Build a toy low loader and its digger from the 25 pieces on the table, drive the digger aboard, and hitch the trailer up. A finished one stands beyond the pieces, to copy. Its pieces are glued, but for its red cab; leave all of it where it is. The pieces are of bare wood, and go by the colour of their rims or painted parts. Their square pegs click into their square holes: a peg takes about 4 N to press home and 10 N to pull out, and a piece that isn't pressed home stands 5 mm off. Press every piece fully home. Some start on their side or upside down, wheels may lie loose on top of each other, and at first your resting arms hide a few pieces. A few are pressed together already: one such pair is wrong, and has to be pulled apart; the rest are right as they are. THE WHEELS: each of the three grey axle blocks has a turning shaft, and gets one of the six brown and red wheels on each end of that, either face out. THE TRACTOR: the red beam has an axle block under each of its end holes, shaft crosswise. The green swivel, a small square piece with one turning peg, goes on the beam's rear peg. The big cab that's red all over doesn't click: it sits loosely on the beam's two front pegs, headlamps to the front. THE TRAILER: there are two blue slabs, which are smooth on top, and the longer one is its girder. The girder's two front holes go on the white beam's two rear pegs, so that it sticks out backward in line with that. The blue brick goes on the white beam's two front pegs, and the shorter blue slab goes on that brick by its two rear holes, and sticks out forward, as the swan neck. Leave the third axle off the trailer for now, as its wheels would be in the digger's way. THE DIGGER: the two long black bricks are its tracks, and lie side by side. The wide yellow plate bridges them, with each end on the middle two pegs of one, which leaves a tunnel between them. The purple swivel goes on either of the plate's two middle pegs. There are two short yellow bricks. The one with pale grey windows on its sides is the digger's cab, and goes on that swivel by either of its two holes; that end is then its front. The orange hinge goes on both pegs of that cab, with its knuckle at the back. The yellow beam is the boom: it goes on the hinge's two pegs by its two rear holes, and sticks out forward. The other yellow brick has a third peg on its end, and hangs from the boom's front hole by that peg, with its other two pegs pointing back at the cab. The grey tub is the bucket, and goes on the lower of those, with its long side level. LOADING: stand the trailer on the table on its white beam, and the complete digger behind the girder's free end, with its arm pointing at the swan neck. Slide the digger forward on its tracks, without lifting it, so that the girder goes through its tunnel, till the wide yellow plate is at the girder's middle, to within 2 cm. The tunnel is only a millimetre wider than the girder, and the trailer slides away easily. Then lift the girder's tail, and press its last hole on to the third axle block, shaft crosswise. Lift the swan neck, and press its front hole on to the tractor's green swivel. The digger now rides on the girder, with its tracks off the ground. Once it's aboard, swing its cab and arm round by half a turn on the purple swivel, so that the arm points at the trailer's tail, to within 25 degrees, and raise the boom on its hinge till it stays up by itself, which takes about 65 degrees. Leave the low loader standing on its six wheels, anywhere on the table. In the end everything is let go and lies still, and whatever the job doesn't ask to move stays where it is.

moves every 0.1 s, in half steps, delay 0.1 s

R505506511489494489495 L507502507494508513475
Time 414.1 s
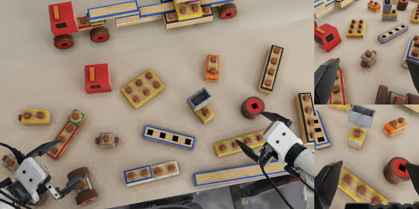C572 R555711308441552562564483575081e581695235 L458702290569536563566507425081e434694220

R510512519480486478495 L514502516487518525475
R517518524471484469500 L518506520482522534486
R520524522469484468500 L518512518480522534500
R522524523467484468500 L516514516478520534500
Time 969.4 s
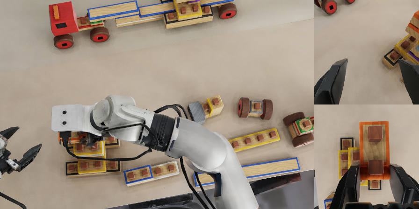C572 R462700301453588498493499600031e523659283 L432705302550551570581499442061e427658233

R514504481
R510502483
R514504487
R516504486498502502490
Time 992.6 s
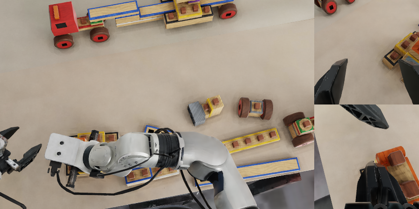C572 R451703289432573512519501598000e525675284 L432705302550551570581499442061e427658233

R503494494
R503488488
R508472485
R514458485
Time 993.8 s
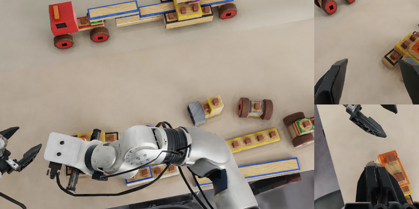C572 R454691287432572512518501598000e525670284 L432705302550551570581499442061e427658233

R502506500
R502506500
R502504500
R502504500
R502504500
R502506500
R502506500
R515492524504502498540
R529480548510504499540
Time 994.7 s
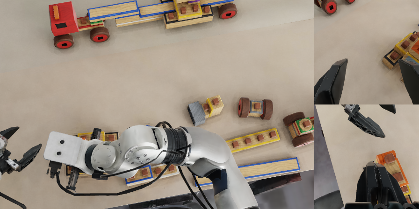C572 R454690288432572513519500598010e526669285 L432705302550551570581499442061e427658233

R539470565514506500540
R527480545510504501526
R527478543510504499512
R531474550512504499500
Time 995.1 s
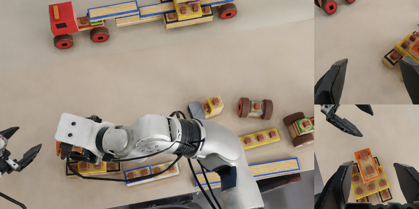C572 R459686297432571519522495597055e531666286 L432705302550551570581499442061e427658233

R539468567516508500500
R527480547510506499500
R531480548510504499500
R538478555510504497500
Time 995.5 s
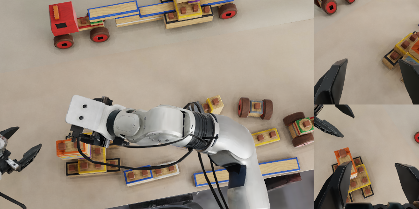C572 R465681305432569525524488596055e536662287 L432705302550551570581499442061e427658233

R547470568516506498500
R531482546510504497500
R539488543511502495500
R553488546511500491500
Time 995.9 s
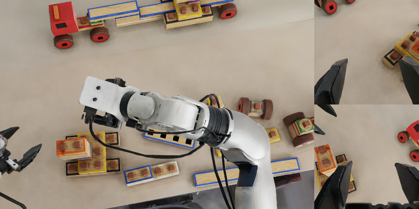C572 R471677314433568531526482595055e541658287 L432705302550551570581499442061e427658233

R566482556513502489500
R542488535509500491500
R549494530509498489500
R565498532510496485500
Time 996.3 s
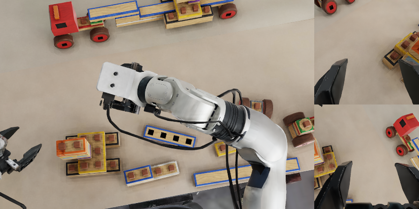C572 R480675321436569535524475594055e547654285 L432705302550551570581499442061e427658233

R583496536512494481500
R554500520508492485500
R556504518506492483500
R566506518506492481500
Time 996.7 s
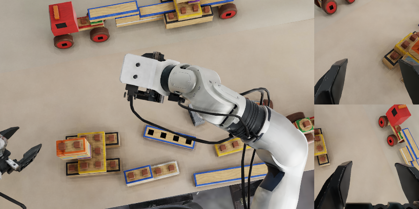C572 R491674325441573535518469594055e554652283 L432705302550551570581499442061e427658233

R584506524508492479500
R559506515506494485500
R556514506502492482500
R566522503500492480500
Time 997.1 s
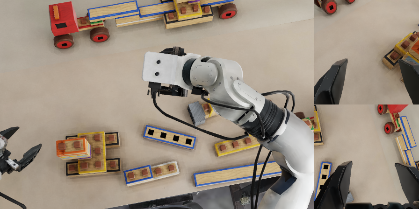C572 R502675327447577534510465593055e560651280 L432705302550551570581499442061e427658233

R584526504500492478500
R558520503500494484500
R553532494496496483500
R560542489494496481500
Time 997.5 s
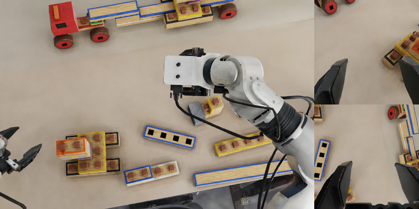C572 R513678327453582532502464593055e565651277 L432705302550551570581499442061e427658233

R572550484492494479500
R550538488494496485500
R546540483492496485500
R553548480490496485500
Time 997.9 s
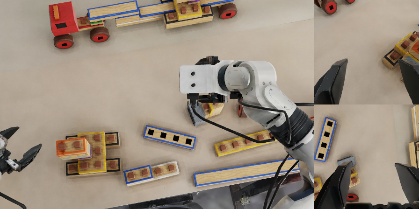C572 R522685324460588528495468595055e569652274 L432705302550551570581499442061e427658233

R567558475488496481500
R546542481491496487500
R546540481492496485500
R553548478490496483500
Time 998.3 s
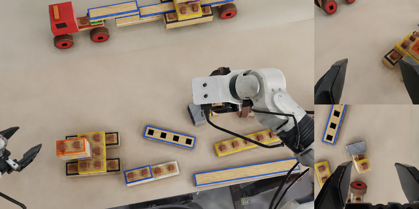C572 R531692321467592522490474596055e573653271 L432705302550551570581499442061e427658233

R567558473488498481500
R548542481491498487500
R546542481489498487500
R553546478490496485500
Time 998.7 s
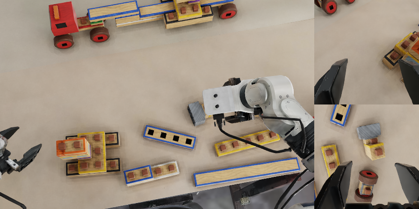C572 R539700317475595516485480597055e576655269 L432705302550551570581499442061e427658233

R567556473488496481500
R551540480492498485500
R549542479490498485500
R557548474488498483500
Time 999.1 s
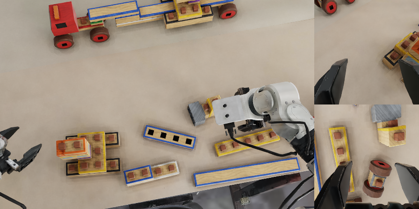C572 R547707313483598511480486597055e578656267 L432705302550551570581499442061e427658233

R566554471488498481500
R553540480492500485500
R546534483491500487500
R542532485493500489500
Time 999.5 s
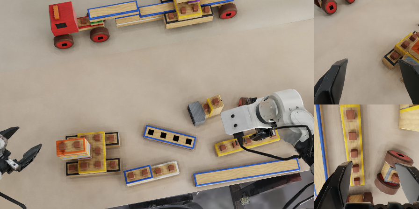C572 R555714309492600505476493597055e579657266 L432705302550551570581499442061e427658233

R542532485493502489500
R538526486493502491500
R533522490495502491500
R529520489495502493500
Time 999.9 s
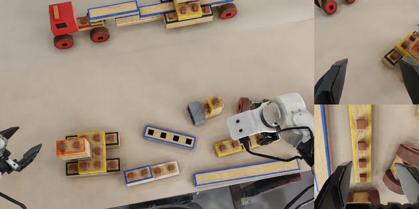C572 R559718307496600502475497597055e579658265 L432705302550551570581499442061e427658233

R527518489495502493500
R525516491497504494500
R525516491497504494500
R525518489497504494500
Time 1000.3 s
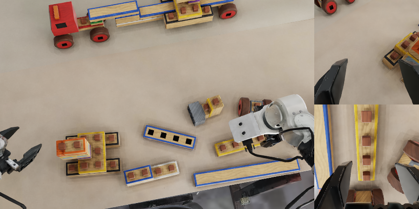C572 R562720307499600501474499596055e580659265 L432705302550551570581499442061e427658233

R521514490496504496500
R519510492496504498500
R515506494496504498500
R515506494496504498500
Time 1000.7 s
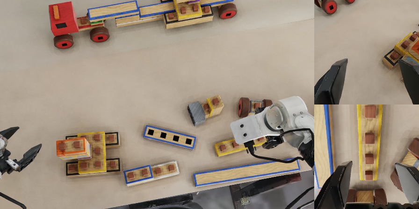C572 R563721306499600500473500596055e580659265 L432705302550551570581499442061e427658233

R513506493496504498500
R513506495
R513506495498504498500
R513506493498504498500
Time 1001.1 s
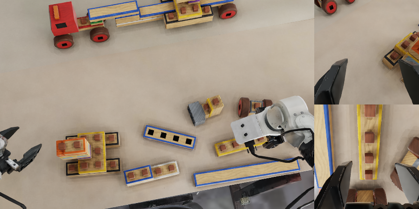C572 R563721306499600500473499596055e580659265 L432705302550551570581499442061e427658233

R511506493
R511506493496504498500
R511506493496506498500
R513506493496506498500
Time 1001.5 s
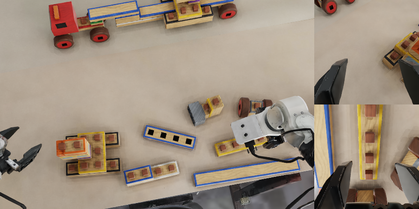C572 R563721306499600500473499596055e580659265 L432705302550551570581499442061e427658233

R511506495498504498500
R511506495
R511506493
R513514493
R515520492
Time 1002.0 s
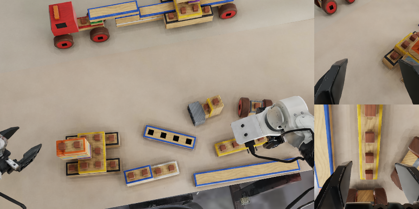C572 R563721306499600501473499596055e580659265 L432705302550551570581499442061e427658233

R515524492496504498500
R515524494
R515524494
R515524494
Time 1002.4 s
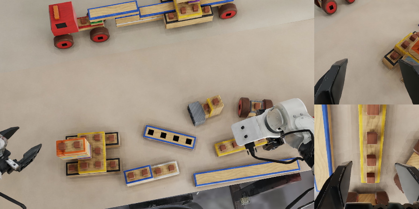C572 R564725306499600500474500596055e580660265 L432705302550551570581499442061e427658233

R513520493
R513512493
R513508493
R511508493
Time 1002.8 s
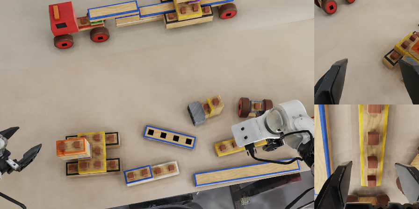C572 R564726306499600500473500596055e580661265 L432705302550551570581499442061e427658233

R513508493
R513508493
R511508493
R511508493
R511508493
R511508493
R511508493
R511504495
R506502497
R504502498
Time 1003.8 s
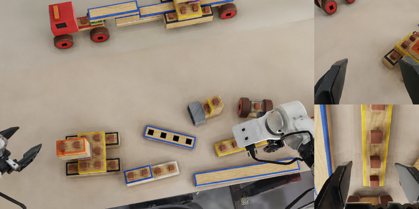C572 R565727305500600499474501597055e580661265 L432705302550551570581499442062e427658233

R504502498
R504500498
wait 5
R500500500
R496500504
R496504504
R496510502
R496514502
